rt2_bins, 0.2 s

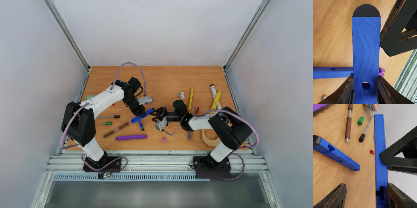R 248 26 109, 17 93 -32, 34 25 90, 46. L 255 84 125, -16 -42 -89, -79 -49 37, 25. Camera -107 4 858, 51 0 -86, 0 -100 0

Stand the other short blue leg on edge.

0 128 132 127 128 128 129 129 128 128 128 128 128 128 255
